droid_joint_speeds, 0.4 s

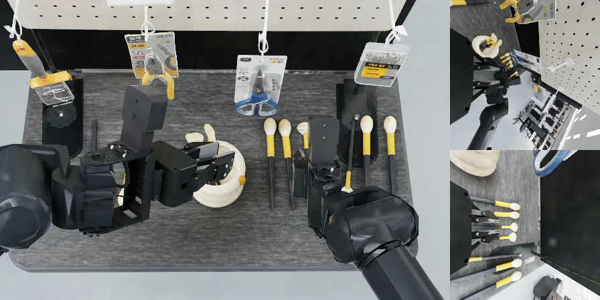R joints -29 -19 43 -68 -55 32 -31, 589 -144 37, 67 4 -74, 6 -100 -1, 19. L joints -38 43 -42 -115 98 46 28, 471 19 313, 50 -67 -55, -57 -73 38, 26. Camera 132 -9 1143, 39 2 -92, 5 -100 0

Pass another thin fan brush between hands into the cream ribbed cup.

[0.00, 0.06, 0.03, 0.13, 0.07, -0.11, 0.04, 0.83, 0.00, 0.00, 0.00, 0.00, 0.00, 0.00, 0.00, 0.76]
